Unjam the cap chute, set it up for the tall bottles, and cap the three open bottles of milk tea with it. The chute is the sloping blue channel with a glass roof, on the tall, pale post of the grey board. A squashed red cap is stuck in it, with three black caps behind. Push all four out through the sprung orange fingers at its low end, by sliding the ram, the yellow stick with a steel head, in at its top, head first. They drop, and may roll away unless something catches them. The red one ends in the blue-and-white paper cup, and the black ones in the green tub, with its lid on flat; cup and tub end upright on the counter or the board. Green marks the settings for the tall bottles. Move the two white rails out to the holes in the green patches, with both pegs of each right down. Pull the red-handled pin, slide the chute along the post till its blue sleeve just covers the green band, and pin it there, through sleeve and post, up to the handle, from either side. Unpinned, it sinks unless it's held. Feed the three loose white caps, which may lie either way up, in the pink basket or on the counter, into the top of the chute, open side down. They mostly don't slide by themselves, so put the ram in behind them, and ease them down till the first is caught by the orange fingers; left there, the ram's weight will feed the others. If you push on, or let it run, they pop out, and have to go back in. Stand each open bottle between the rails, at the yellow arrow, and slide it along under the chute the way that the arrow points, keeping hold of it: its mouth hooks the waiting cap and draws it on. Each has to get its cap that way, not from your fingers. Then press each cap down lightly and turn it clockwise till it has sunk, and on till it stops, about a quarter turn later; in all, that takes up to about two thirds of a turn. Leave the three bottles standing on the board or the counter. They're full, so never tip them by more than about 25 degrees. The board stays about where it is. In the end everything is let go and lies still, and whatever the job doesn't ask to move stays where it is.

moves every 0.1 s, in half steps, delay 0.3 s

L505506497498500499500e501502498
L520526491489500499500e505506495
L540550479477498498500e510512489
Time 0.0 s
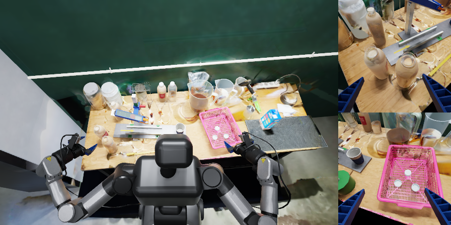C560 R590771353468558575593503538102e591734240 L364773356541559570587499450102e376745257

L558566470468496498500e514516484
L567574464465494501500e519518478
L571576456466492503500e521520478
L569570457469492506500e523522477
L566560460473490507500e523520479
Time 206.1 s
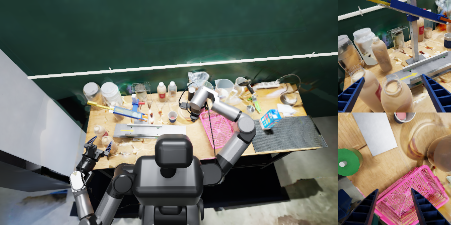C560 R535770393499599515539487591055e584703343 L382783360526520594595513471100e399761240

L509556481497486488500e543518497
L504522493499494496500e516506500
L500504500
hold
hold
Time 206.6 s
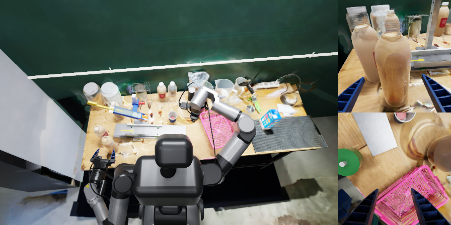C560 R535770393499599515539487591055e584703343 L380805352506519598600500494100e417770237

hold
L502510531e483510513
L507522587e453528541
L515516604e445534552
L513502559e471518530
L506500515
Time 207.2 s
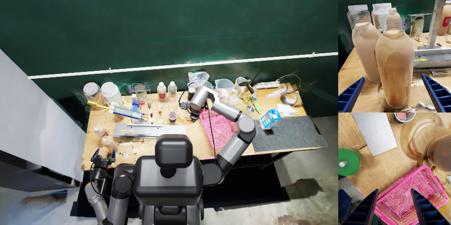C560 R535770393499599515539487591055e584703343 L380808357504520598600500496100e416771238

L500500500
hold
hold
L501500502500500500460
L501500502500500500460
L500500500500500500471
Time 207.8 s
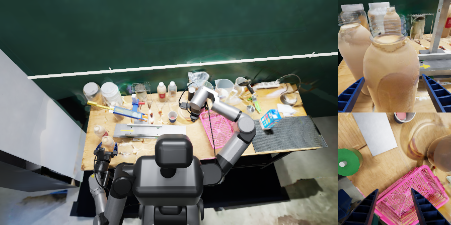C560 R535770393499599515539487591055e584703343 L381809367505519598600500495100e410775244

L500498500500500500485
L500498500500500500485
L500500500500500500486
hold
hold
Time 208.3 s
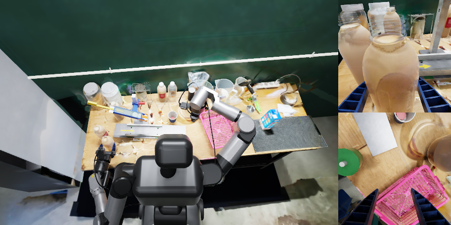C560 R535770393499599515539487591055e584703343 L382809367505519598600500495073e409774243

L501454502
L501408502
L505426503
L504474501
L500496500
L501492504
L501492504
L503492503
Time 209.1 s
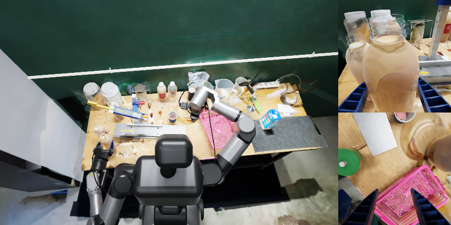C560 R535770393499599515539487591055e584703343 L381799367505520598600500495072e405767240

L503492503
L503494503
L501494502
L501494502
L504494514e489500507
L513494542501504496490e465502524
L529490577502508493490e437504550
L542480603505510495490e418502571
L546472610505510497490e411494586
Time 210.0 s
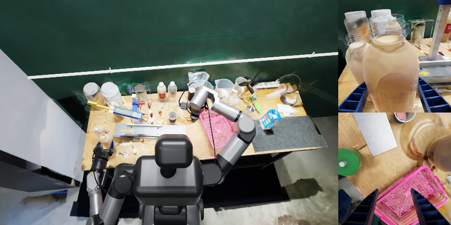C560 R535770393499599515539487591055e584703343 L381799368505520598600499495072e402767242

L547460608506510500490e415484593
L541454593509508504490e428476587
L533456572509506504490e451480571
L520468544507504502490e469484546
L509480520505502503490e487492520
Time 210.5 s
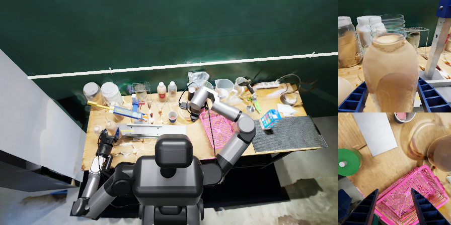C560 R535770393499599515539487591055e584703343 L390794392512517598599495489072e383764259

L502488508
L499490504
L501488504
L501488504
L499488504
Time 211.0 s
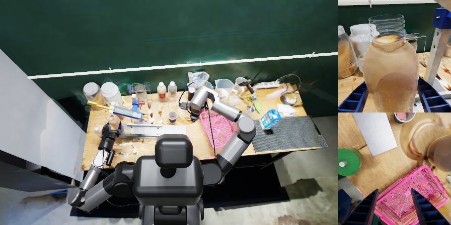C560 R535770393499599515539487591055e584703343 L394790400514515598599497487072e377761268

L499488504
L499488504
L499488504
L504494509e492496510
L516504521498502501490e476476533
L528518528492506502490e458450561
L524520527493506504490e452430577
L511510520498506509490e460420577
L502500514501506510490e472426565
L496492509502504508490e486450541
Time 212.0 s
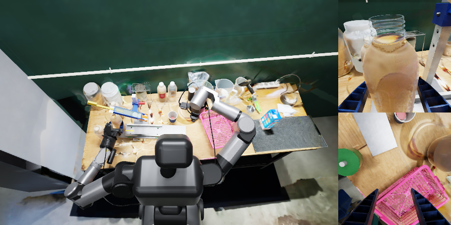C560 R535770393499599515539487591055e584703343 L397793403515518597599495485072e372755275

L497490505e494478518
L499492504
L499492504
L499490504
L499490504
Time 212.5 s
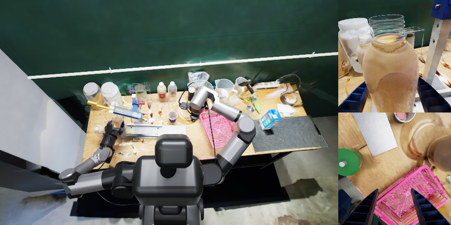C560 R535770393499599515539487591055e584703343 L397795405517520596598499483072e366742287

L499490504
L499490504
L499490504
L499490504
L499492504
L499494504
L501496502
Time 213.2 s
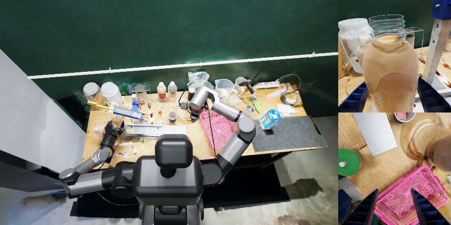C560 R535770393499599515539487591055e584703343 L397795405517520596598499483072e366742287

hold
hold
L502510501
L504522499
L503530497
L506530498500502500490
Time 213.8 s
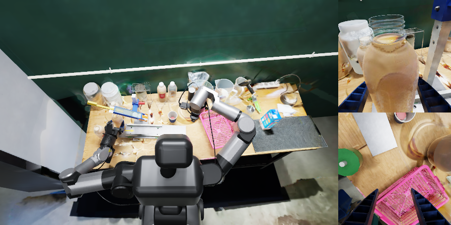C560 R535770393499599515539487591055e584703343 L397794405517519597598500483072e367742287

L506530498
L506530498
L504520499
L506514498500502500490
L508516500
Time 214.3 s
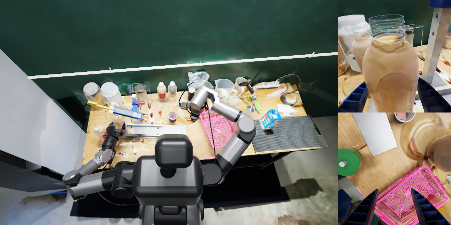C560 R535770393499599515539487591055e584703343 L399801405518519597598501482072e368749286

L518518497498504499490
L526512497500506500490
L518506499
L518504499499504498490
L525502500
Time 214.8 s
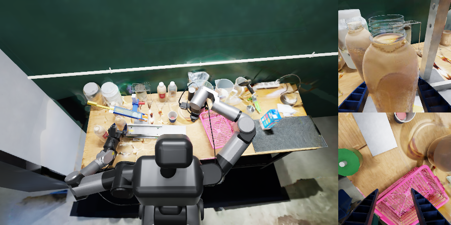C560 R535770393499599515539487591055e584703343 L401805404520519596598501480072e369753286

L532500498500506500490
L534500497499506498490
L532502498499506498490
L534502497499506498490
L529502499
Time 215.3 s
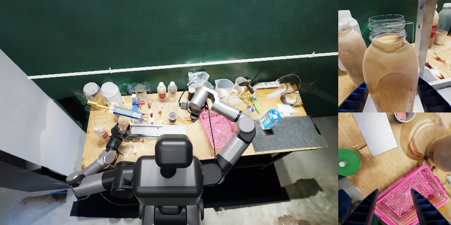C560 R535770393499599515539487591055e584703343 L407805404523519595597501476072e370755286

L529500499500504500490
L532500498500506500490
L534500497499506498490
L534502497498506499490
L534502497498506499490
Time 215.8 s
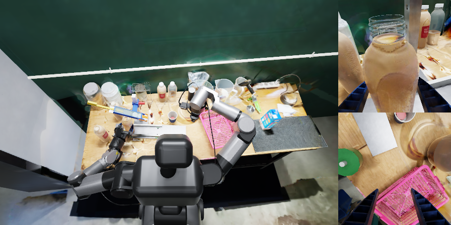C560 R535770393499599515539487591055e584703343 L414805404527519594596501472072e371757287

L534500497499506498490
L531500498
L531502498500506500490
L532500498499506498490
L534500497499506498490
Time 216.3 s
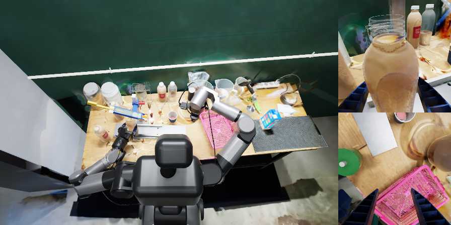C560 R535770393499599515539487591055e584703343 L421805403531519593595501468072e371758288

L536500497499506498490
L534500497500506500490
L532500498
L529500499499506498490
L522498496
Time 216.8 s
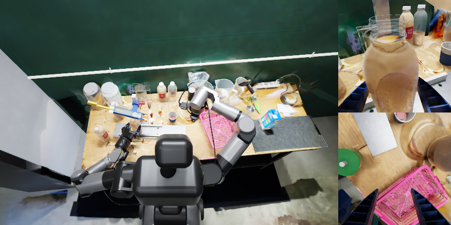C560 R535770393499599515539487591055e584703343 L429806403535519592593501464072e372760290

L518500497
L520500499
L524500498499504498490
L522498498
L520500497500504500490
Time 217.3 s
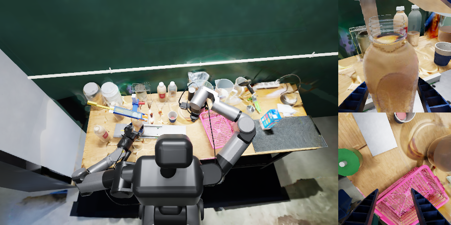C560 R535770393499599515539487591055e584703343 L433806403537519591592501462072e372761292

L520500497
L518500497499504498490
L518500497
L514500498
L514500498500504500490
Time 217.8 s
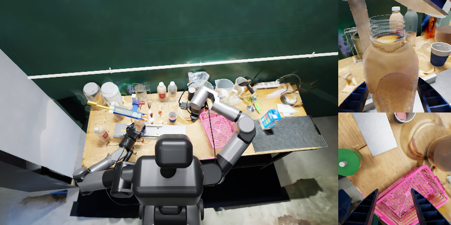C560 R535770393499599515539487591055e584703343 L437806403539519590592501460072e373762293

L516500498
L516500498
L514500496
L515498496
L516500498499504498490
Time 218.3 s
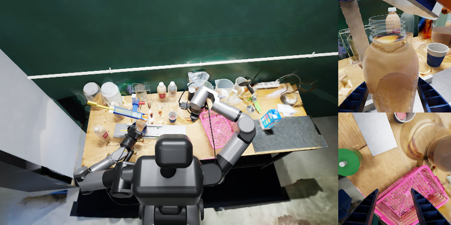C560 R535770393499599515539487591055e584703343 L440805403541519589591501458072e373763294

L516500498
L514500498
L512500499
L510500497
L508500498
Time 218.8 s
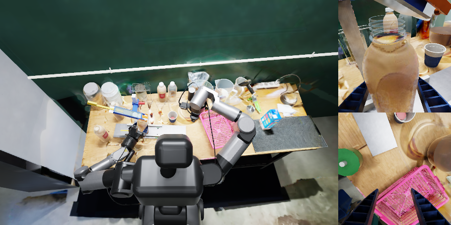C560 R535770393499599515539487591055e584703343 L442805402542519589590500457072e374763295

L506500498
L506500498
L505500497
L505500497
L506500498
L506500498
L518502497
L528502497
L538502496
L530504496
L526502495
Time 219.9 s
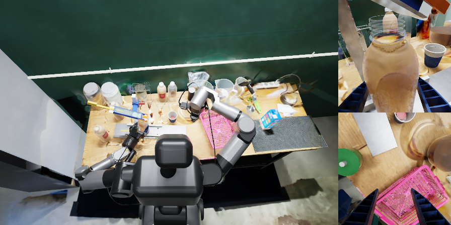C560 R535770393499599515539487591055e584703343 L444806403542519589590501457072e374764296

L526502495
L531502494
L533502493
L529502492
L525502493
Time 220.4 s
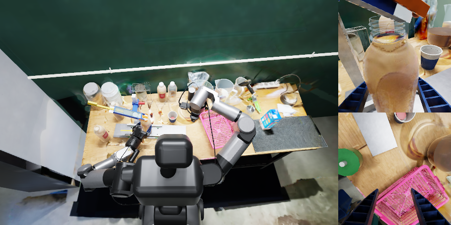C560 R535770393499599515539487591055e584703343 L449806403541519589591501458072e376766299

L523502494
L523502494
L523502494
L523502494
L523502492
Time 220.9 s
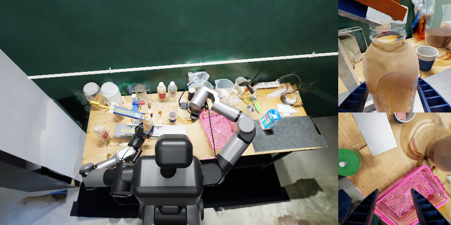C560 R535770393499599515539487591055e584703343 L453806403541519589591501458072e377768301

L521502492
L530502494
L536502495
L529502492
L527502493
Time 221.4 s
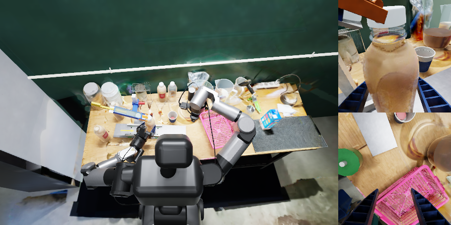C560 R535770393499599515539487591055e584703343 L457806402541519589591501458072e378770302

L530502494
L527502493
L521498492499506498490
L519494493
L533464493499508498490
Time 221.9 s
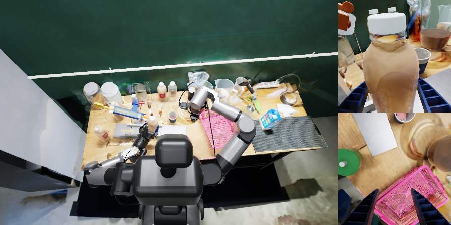C560 R535770393499599515539487591055e584703343 L462806402542519589591501458072e381772305

L548432494499510498490
L538444496501508498490
L519478495
L505504495
L507500496
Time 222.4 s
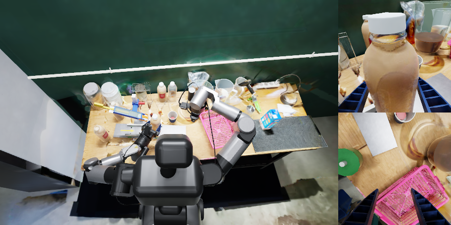C560 R535770393499599515539487591055e584703343 L468798401545519587589499454072e380770309

L507500496
L507500496
L507500496
L507500496
L535498501502506499490e516514514
L605492505508516498490e552540548
L664482502511524495490e584552575
L650478496509522496490e578538566
L573484495506512498490e538514533
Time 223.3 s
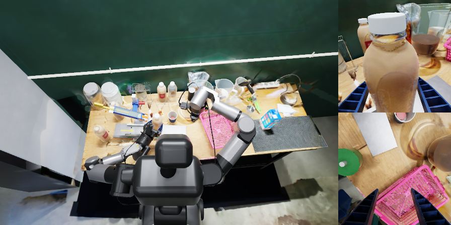C560 R535770393499599515539487591055e584703343 L474798402548518586587500452072e382771312

L515496500
hold
hold
L503498497
L503498497
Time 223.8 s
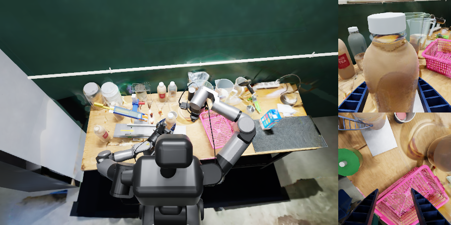C560 R535770393499599515539487591055e584703343 L495795402557513581582502442072e394778323

L503498497
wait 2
L527506499498504499490e515506510
L583522494495512497490e553516536
L651536483491522498490e595520562
L691536464492530502490e622514571
L682526454497530505490e620502563
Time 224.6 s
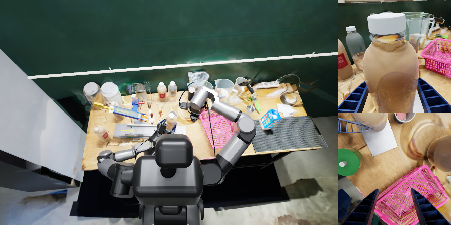C560 R535770393499599515539487591055e584703343 L499796402559514580581501441072e398778325

L623514463499522504490e583496540
L552506484501510502490e535496516
L508502500
hold
hold
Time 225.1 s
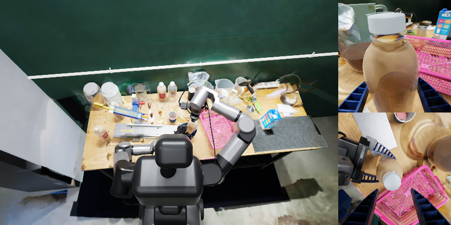C560 R535770393499599515539487591055e584703343 L536803394573519565567499425072e420781337

hold
L502504499
L502508499
L499512498
L501512496
L501512498
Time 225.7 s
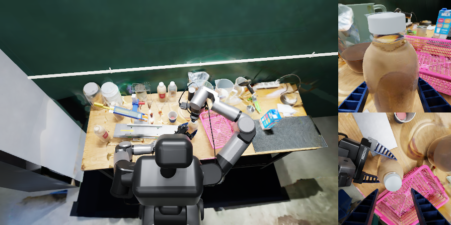C560 R535770393499599515539487591055e584703343 L537804394573518565567500425072e421781338

L501512498
L499512498
L501512498
L501512498
L501512498
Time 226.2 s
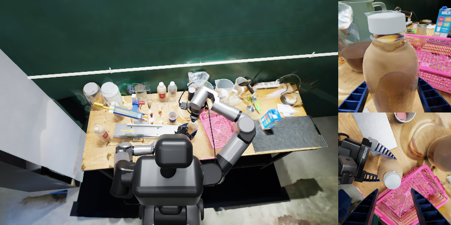C560 R535770393499599515539487591055e584703343 L537806394573518565567500425072e422782337

L499512498
L499510498
L502506499
L502504499
L499504498
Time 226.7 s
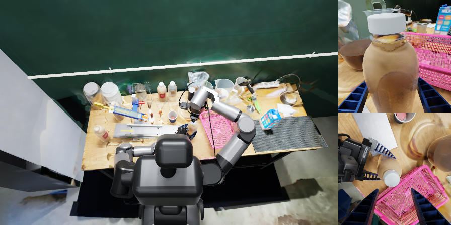C560 R535770393499599515539487591055e584703343 L537809394573518565566500425072e422783336

L499504498
L499504498
L499504498
L499504498
L499504498
L499504498
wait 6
R501532502490500501500e491514513
R502596501475500498500e476544533
R505616497472502497500e473554538
R507568494485502498500e487532520
R502516499
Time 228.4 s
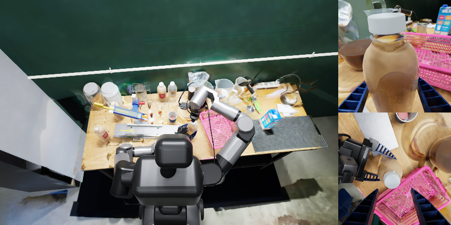C560 R535774393499599510539491592055e583705344 L537809394573518565567500425072e422783335

hold
hold
hold
R501500502500500500464
R501500502500500500464
R500500500500500500478
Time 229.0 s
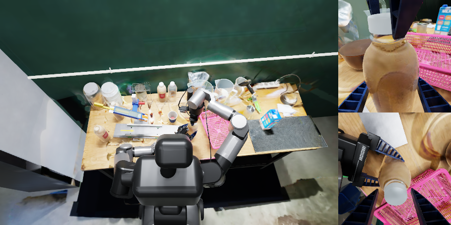C560 R536786392500600500539500592055e580711348 L537809394573518565567500425072e422783335

R499500498500500500482
R500500500500500500482
R500500500500500500482
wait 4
R500500500500526500490
R500504500500552500490
R500508500500558500490
R499506498500556500490
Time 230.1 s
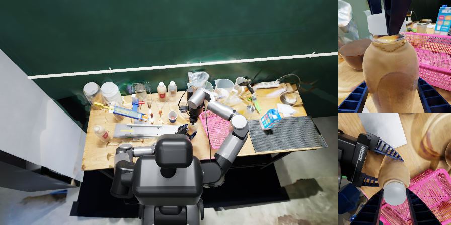C560 R536786393500600501543499590038e580711349 L537809394573518565567500425072e422783335

R500506500498564501490
R500504500498562501490
R500506500500558500490
R500506500500558500490
R500506500500558500490
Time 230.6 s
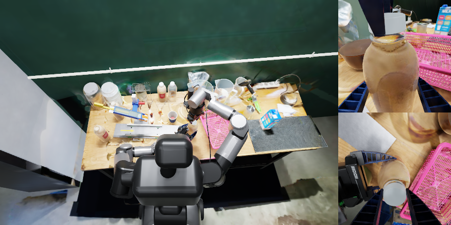C560 R536786393500600500584500555038e580710348 L537809394573518565567500425072e422783335

R499506498500558500490
R499504498501558502490
R499502498501556502490
R499502498498556501490
R499506498498558501490
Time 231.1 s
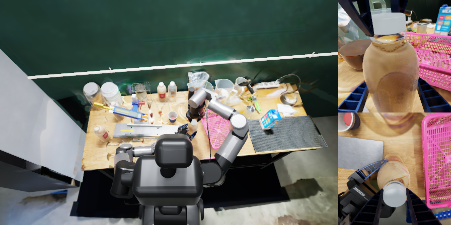C560 R536787393500600501600500502038e580709348 L537809394573518565567500425072e422783335

R500500500500500500490
R500500500500500500490
R500500500500518500490
R500500500500506500490
hold
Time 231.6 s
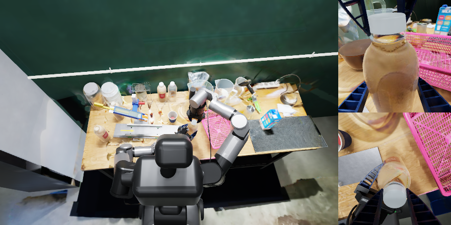C560 R536787393500600500595500469038e580709348 L537809394573518565566500425072e422783335

hold
R500500500500512500490
R500500500500524500490
R500500500500500500490
R500500500500500500490
R500500500500508500490
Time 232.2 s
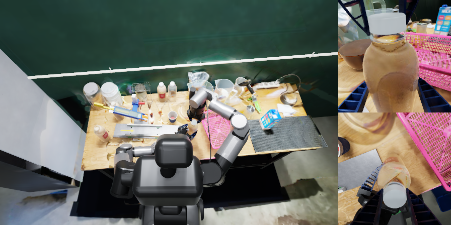C560 R536787393501600500591499459038e580709348 L537809394573518565566500425072e422783335

hold
hold
hold
R500500500500500500519 L501500502501498502525
R500500500500500500519 L501500502501498502525
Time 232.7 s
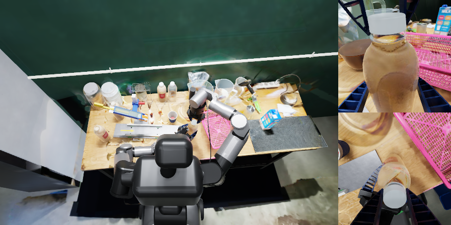C560 R536787393501600500590499457038e580708348 L537809394573518565566500425072e422783335

R500500500500500500514 L501496502502500499517
L500492506
L498494507
L498492507
L498492507
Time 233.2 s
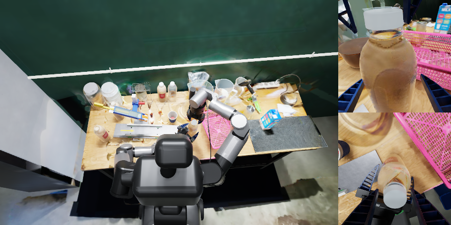C560 R536787393501600500590500456055e580708348 L537810393573519565566500425096e422783335

R500488500 L495488503
R500476500 L492482502
R501468502 L490482501
R501468502 L492482500
R501476502 L494484502
R501488502500458500500 L492478500
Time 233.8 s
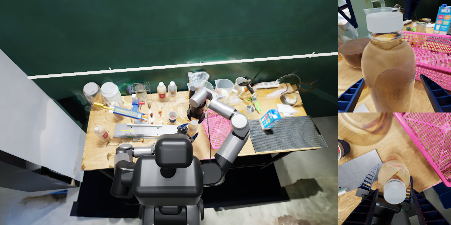C560 R536784393501600500590499456055e580708347 L536809393573519565567499425096e421783335

R501496502500418500500 L487470497
R498500501500440500500 L489474499
R500502500500440500500 L489474499
R502502499499414498500 L487472497
R499502498499438498500 L491474498
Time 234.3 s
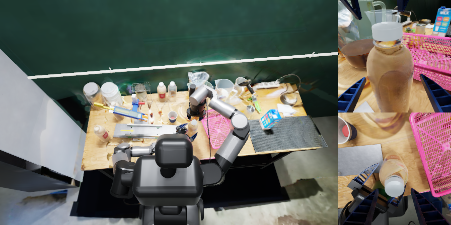C560 R536780393501600501599499490055e579706347 L534805391573519565567499425096e418782336

R498502499498438501500 L491476498
R500502500498414501500 L488472495
R500502500500440500500e498492499 L489476499
R500502500499442498500e498490499 L489476499
R504498501499424498500 L487474497
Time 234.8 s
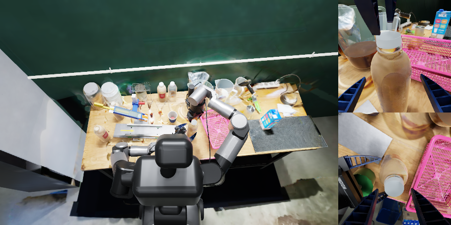C560 R536780393500600500584499555055e579707348 L532801388573519565567499425096e416780336

R502500499500438500500 L491474498
R500492500504472501500 L494480502502500499505
R502484499506494500500 L495484503502500501505
R501480502506500500500 L495486505
R501482502506500500500 L497486505
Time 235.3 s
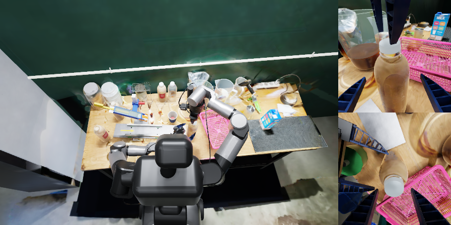C560 R536780393500600501541499591055e579707348 L530797386573519565566499425097e413778337

R501482502506500500500 L497488505
R501484502506500500500 L497488505
R501486504506500500500 L497488505
R501488502e502482491 L497488505
R501488502504500501500e502482491 L497488505
